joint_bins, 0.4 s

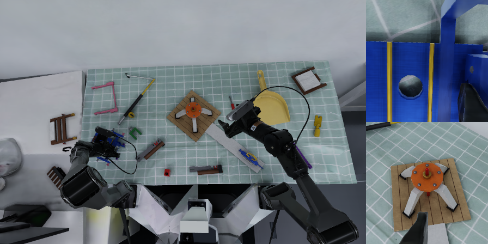R joints 22 60 -50 24 35 -31, 274 -129 269, 58 50 -64, 65 -76 0, 84. L joints 40 85 -29 -29 39 83, 194 378 41, 21 -17 -96, -38 -92 8, 14. Camera 0 -11 1062, 30 6 -95, 1 -100 -6

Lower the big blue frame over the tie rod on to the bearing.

128 128 128 128 128 128 217 130 112 119 142 153 113 0
